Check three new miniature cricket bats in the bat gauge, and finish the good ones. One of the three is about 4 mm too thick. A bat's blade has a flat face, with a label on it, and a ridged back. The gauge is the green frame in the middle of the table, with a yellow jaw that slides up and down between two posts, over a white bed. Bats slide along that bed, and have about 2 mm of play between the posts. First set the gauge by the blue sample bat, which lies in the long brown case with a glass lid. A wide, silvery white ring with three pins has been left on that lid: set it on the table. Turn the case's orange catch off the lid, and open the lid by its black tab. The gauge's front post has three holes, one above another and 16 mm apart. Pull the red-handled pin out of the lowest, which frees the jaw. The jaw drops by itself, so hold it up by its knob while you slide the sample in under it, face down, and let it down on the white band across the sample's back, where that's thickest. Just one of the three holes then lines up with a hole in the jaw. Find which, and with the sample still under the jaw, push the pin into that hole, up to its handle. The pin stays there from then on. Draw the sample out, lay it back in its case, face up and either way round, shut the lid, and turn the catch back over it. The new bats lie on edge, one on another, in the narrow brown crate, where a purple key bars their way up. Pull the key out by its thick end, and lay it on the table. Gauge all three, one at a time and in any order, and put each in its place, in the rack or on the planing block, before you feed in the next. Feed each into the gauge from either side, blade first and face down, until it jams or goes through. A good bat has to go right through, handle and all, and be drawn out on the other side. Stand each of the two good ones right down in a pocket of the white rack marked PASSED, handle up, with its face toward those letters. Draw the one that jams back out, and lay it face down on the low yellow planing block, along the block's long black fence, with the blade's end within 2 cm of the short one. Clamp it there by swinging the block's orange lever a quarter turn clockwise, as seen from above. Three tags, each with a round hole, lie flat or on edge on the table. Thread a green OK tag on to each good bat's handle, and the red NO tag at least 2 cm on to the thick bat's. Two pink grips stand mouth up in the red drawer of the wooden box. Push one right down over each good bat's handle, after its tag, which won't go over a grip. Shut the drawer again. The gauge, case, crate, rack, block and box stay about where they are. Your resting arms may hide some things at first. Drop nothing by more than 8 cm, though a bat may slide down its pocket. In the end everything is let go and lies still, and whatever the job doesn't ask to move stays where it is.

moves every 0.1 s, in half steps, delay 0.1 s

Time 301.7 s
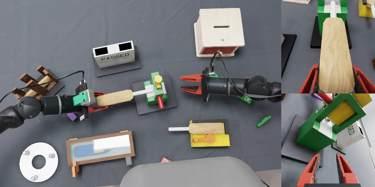C577 R535703306409538517485432571032 L471704291584550518521500402038

L490492499
L492494499
L494492499
L494490499
L492490501
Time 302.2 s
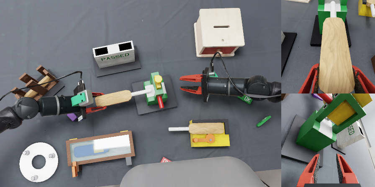C577 R535703306409538517485432571032 L469704291584551518521499402038

L494488501
L494490499
L492490499
L494490499
L494488499
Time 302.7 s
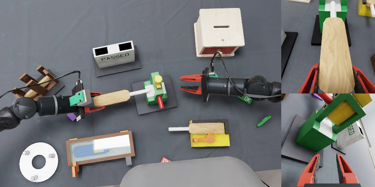C577 R535703306409538517485432571032 L468703291584551518522499402038

L494488499
L496490500
L498492500
L500492500
L500492500
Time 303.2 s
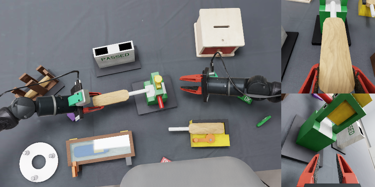C577 R535703306409538517485432571032 L467703291584551518522499402038

L500494500
hold
hold
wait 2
L497482468500508496490
L496444409497524490490
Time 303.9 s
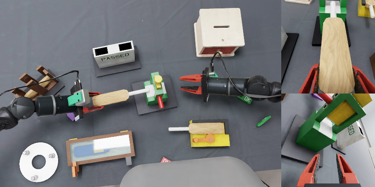C577 R535703306409538517485432571032 L468701290585550517520500402038

L490432393497526488490
L485460444499510494490
L487490489
L496500502
hold
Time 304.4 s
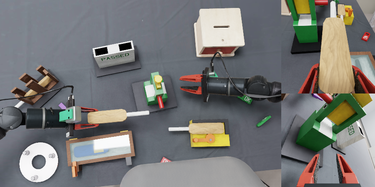C577 R535703306409538517485432571032 L466692275589545506508498400038

hold
L510474477501512494490
L527408420500536480490
L534352373499554466490
L518366391503546468490
L500434452503520486490
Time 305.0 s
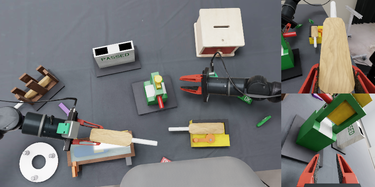C577 R535703306409538517485432571032 L472673257593530480480497402038

L497484494
hold
hold
hold
R487484491504494502500
R457442462511476507500
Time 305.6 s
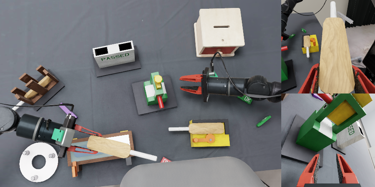C577 R534703306409538516484431571032 L472668254593527476475499403038

R427390423521454512500
R414350392529440517500
R426346371532434519500
R451372375530440519500
R476418413519460512500
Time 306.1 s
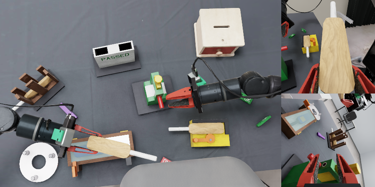C577 R519676282405527482468416544032 L472668254593527476475499403038

R491464463508484505500
R497490492
hold
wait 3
R476472452511480509500
R449422357534446527500
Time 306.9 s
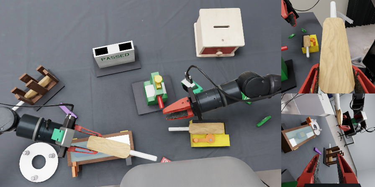C577 R517668273408525471466412533032 L472668254593527476475499403038

R448408320537434534500
R474446387518460520500
R493486465504488504500
hold
hold
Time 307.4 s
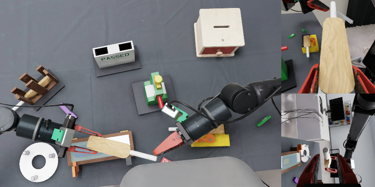C577 R510655248417518447475403507032 L472668254593527476475499403038

hold
R496506500
R492510499
R492508497
R490504495
R491504493
R489504493
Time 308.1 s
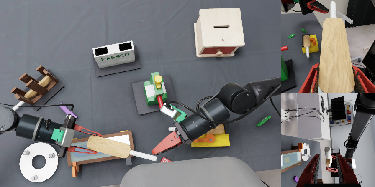C577 R509656249417519447475403505032 L472668254593527476475499403038

R489502491
R491502491
R491502491
R491502493
R493502493
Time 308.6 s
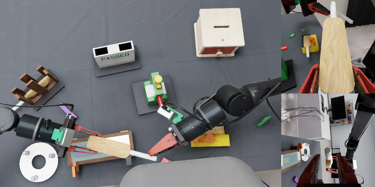C577 R507657248417519448474403505032 L472668254593527476475499403038

R493502493
R495502493
R495500493
R494500495
R494500495
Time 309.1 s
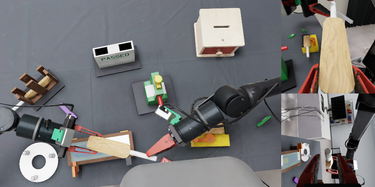C577 R505657247417519448474404506032 L472668254593527476475499403038

R494502495
R494502495
R495502493
R495500493
R495500493
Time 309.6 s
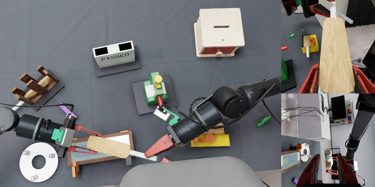C577 R504658247417519448474404505032 L472668254593527476475499403038

R495500493
R495500493
R497502494
R497500494
R499500494
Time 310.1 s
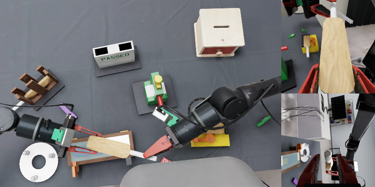C577 R504658247417519448474404505032 L472668254593527476475499403038

R498500496498500502468
R498500496498500502468
R498500496498500500482
R500500498498500500490
R500500498500498500490
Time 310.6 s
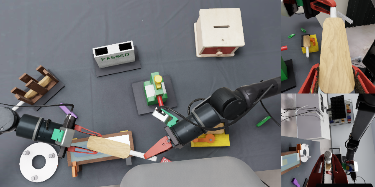C577 R503658246417519448475403506012 L472668254593527476475499403038

R500500498500498500490
hold
hold
hold
hold
L500500500500500500519
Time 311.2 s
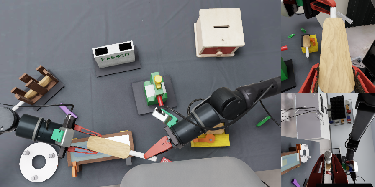C577 R503658246417518448475403506012 L472668254593527476475499403038

L500500498500500500519
L500500500500500500517
hold
hold
hold
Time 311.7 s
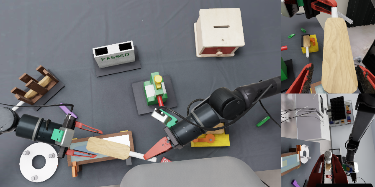C577 R503658246417518447475404506012 L472668254593527476475499403056

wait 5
L486496505
L455490512
L444486517
L464492515
L487496507
hold
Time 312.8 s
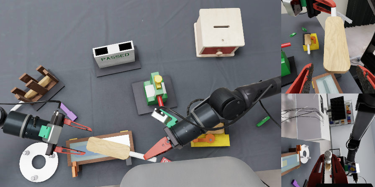C577 R503658246417518447475404506012 L465666256593527476475499403056

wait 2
R497504510498500496490
R493512537496502482490
R487516571491502463490
R483502601490504451490
R484482611487506447490
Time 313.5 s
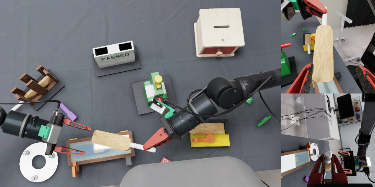C577 R503661254421530446457410512012 L464666256593527476475499403056

R488460607487508449490
R493446594486510457490
R495442572489508467490
R496458544494506479490
R495478516499502492490
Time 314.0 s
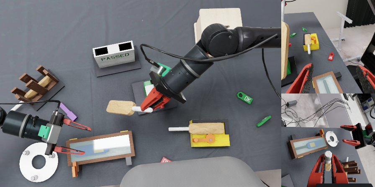C577 R502652277434552446429435526012 L464666256593527476475499403056

R498494502
hold
hold
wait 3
R497498506498504498490
R488500525495510493490
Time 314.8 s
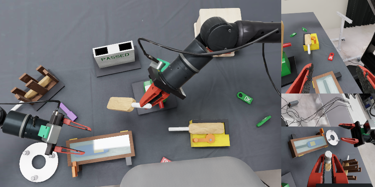C577 R501650278435553446427437527012 L464666256593527476475499403056

R477502552491520485490
R467504577488530479490
R461506595486538477490
R458506609482544474490
R459504615478548472490
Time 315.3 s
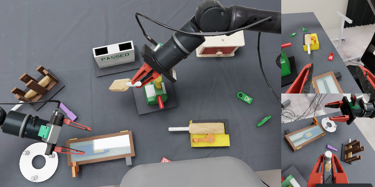C577 R495652295431558456428455552012 L464666256593527476475499403056

R461502615478552472490
R467502613478554474490
R474502606476552478490
R479502598478550480490
R484500585480546482490
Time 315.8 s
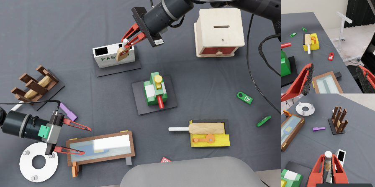C577 R488653324430567475455486588012 L464666256593527476475499403056

R488498565483538486490
R492498547489528491490
R495498528495516493490
R497498512498506496490
R500496504
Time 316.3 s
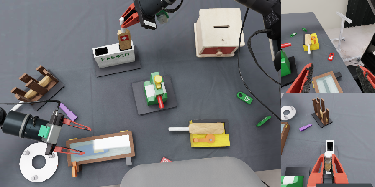C577 R486653337431571485479501598012 L464666256593527476475499403056

hold
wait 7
R500504502
R499506506500500502490
R497508506
R496512502498500502490
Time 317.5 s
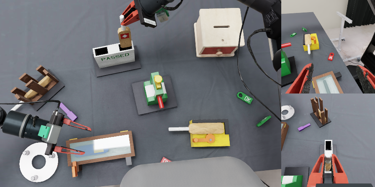C577 R487653338431571486480500598012 L464666256593527476475499403056

R494514497
R496514496
R498516496
R498514496
R498512498
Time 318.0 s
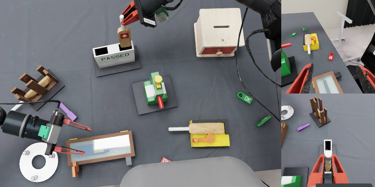C577 R486654338431571486480501598012 L464666256593527476475499403056

R498512498
R498512498
R500512498
R500510498
R498510498
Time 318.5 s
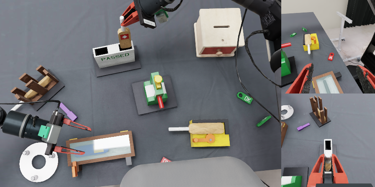C577 R486655338431571486480501598012 L464666256593527476475499403056

R498510498
R498512498
R498512498
R498512498
R500512498
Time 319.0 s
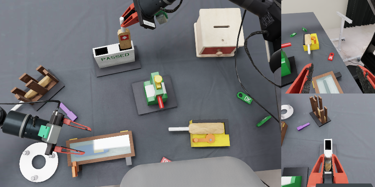C577 R486657338431571486480501598012 L464666256593527476475499403056

R500512498
R500510498
R500508500
R500506500
R500506500
R498506498
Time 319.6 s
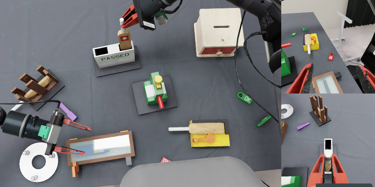C577 R486658338431571485480501598012 L464666256593527476475499403056

R500504500
hold
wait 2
R500512498
R500524496
R503532494
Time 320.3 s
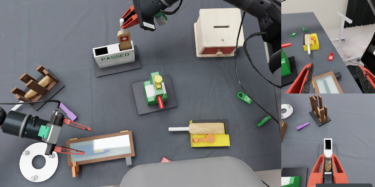C577 R486659338431571486480500598012 L464666256593527476475499403056

R503532494498502500490
R502526496
R500524498
R500526498
R500532498
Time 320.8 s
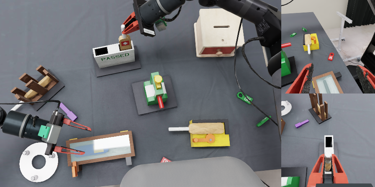C577 R486666337431571486481500598012 L464666256593527476475499403056

R500534498
R500532498
R498532498
R498524496
R498524496
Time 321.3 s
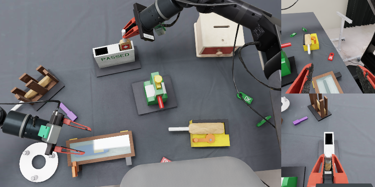C577 R486673337430570486481500598012 L464666256593527476475499403056

R500528498
R500534496
R498536496
R498534496
R498522498
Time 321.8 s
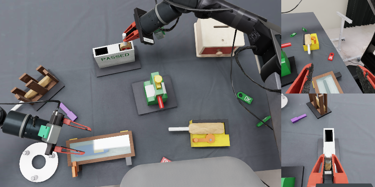C577 R486679337430570486481501598012 L464666256593527476475499403056

R498514498
R498510498
R498510496
R500510496
R500506498
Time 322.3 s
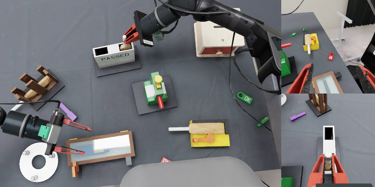C577 R486682337430570486481501598012 L464666256593527476475499403056

R498504498
hold
hold
R498502496500498500521
R498502496500498500522
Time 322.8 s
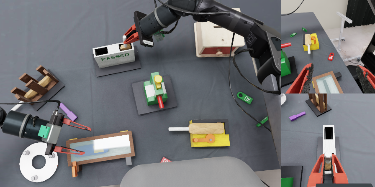C577 R486683338430570486481501598014 L464666256593527476475499403056

R500500498500500500517
hold
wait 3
R508492503
R516484503
R522476504
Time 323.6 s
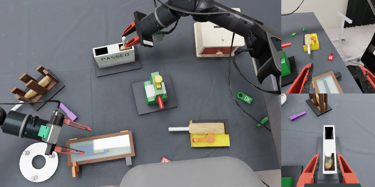C577 R487683337430570486480500598032 L464666256593527476475499403056

R526476506
R525468510
R519474508
R512472505
R506468503
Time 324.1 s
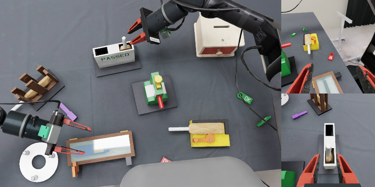C577 R491679338430570486480501598032 L464666256593527476475499403056

R502474502
R500484502
R502494500
R502494500
R502494500
R502494500
R502496500
R500496500
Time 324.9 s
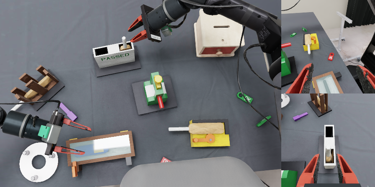C577 R492676338430570486481501598032 L464666256593527476475499403056

hold
hold
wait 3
L500504504500498500500
L497516514502490504500
L490536525503482508500
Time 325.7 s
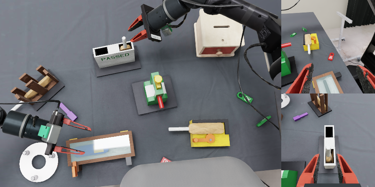C577 R492675338430570486481501598032 L464666257593527477476499403056

L481554536503472510500
L470572545503464514500
L455584550504458518500
L439594551506456523500
L423600549508452525500
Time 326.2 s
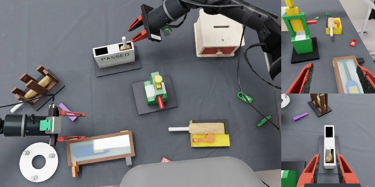C577 R492675338430570486481501598032 L458681269592539506504505400056

L408602544510450527500
L392600534511450531500
L379594525513452533500
L370586512513454533500
L365574502513458533500
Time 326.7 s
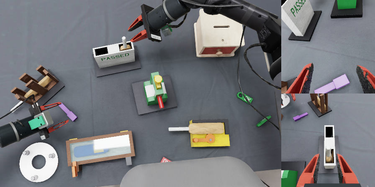C577 R492675338430570486481501598032 L433703282568556548541525412056

L366562492513462533500
L373548484515466534500
L382534477515472532500
L396524472513478529500
L410514472512482525500
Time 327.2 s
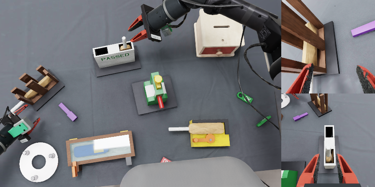C577 R492675338430570486481501598032 L403713282533560573554551433056

L428508473508486521500
L448506477507490515500
L467504485503494508500
L487506489
L497504494
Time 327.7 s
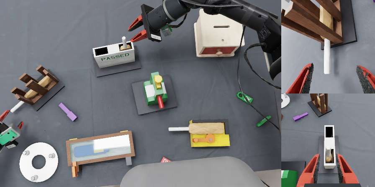C577 R492675338430570486481501598032 L389714279518558580552563442056

L498504496
L498504496
L498502496
L498504496
hold
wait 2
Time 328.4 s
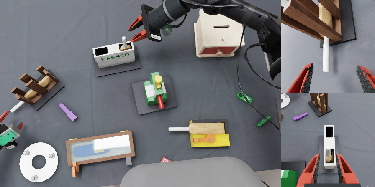C577 R492675338430570486481501598032 L389714278518558579552563442056

hold
L498508518506498503500
L496526548515496507500
L505534557517498508500
L523528536510502503500
L521514512
L510506503
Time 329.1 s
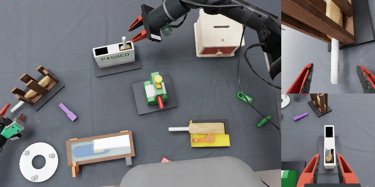C577 R492675338430570486481501598032 L388718286513551585550571450056

L504502500
hold
L502502504500502498487
L499502506500502498487
L495502508500502500480
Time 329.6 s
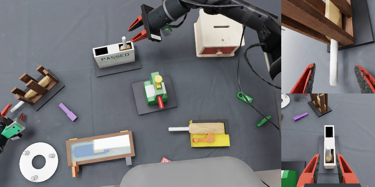C577 R492675338430570486481501598032 L387718286513551585550571450048

L499502510500504500486
L504506520500502500493
L507510529
L513512533
L513514533
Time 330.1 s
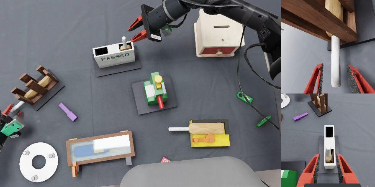C577 R492675338430570486481501598032 L386721288513551585549571449031

L512508527
L510504521
L506502517
L505502514
L507502513
